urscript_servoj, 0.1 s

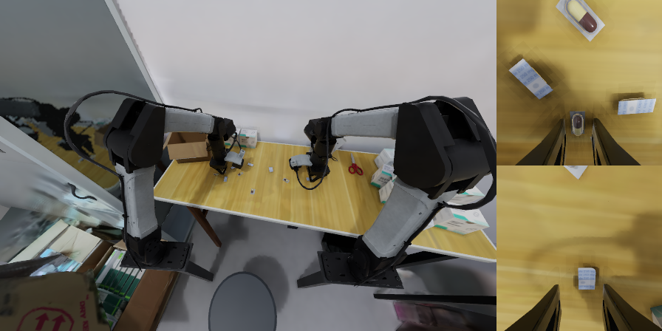R joints 15 106 71 -56 0 -76, 312 -228 37, -2 -1 -100, 100 1 -2, 38. L joints -24 119 85 -56 0 69, 348 152 16, -2 0 -100, -100 6 2, 25. Camera -83 -11 553, 65 7 -76, 7 -100 -4
servoj([0.2573, 1.8529, 1.2360, -0.9764, 0.0003, -1.3269]) # right
rq_move(158) # right
servoj([-0.4272, 2.0846, 1.4808, -0.9828, 0.0009, 1.2035]) # left
rq_move(191) # left

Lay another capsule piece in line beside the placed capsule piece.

rq_move(157) # right
servoj([-0.4272, 2.0846, 1.4806, -0.9816, 0.0009, 1.2043]) # left
rq_move(190) # left
